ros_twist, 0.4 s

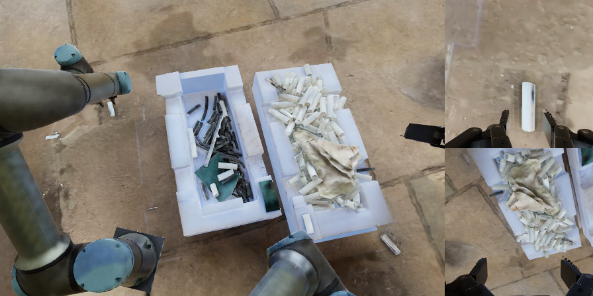R 374 -339 594, 48 1 -88, 1 100 2, 88. L 564 618 61, 1 0 -100, -52 86 0, 44. Camera 107 15 1056, 33 7 -94, 20 -98 0

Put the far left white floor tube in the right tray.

right_twist: {linear: {x: 0.000, y: 0.000, z: 0.000}, angular: {x: 0.00, y: 0.00, z: 0.00}}
right_gripper: {position: 0.088}
left_twist: {linear: {x: -0.011, y: 0.006, z: -0.080}, angular: {x: 0.00, y: 0.00, z: 0.00}}
left_gripper: {position: 0.044}
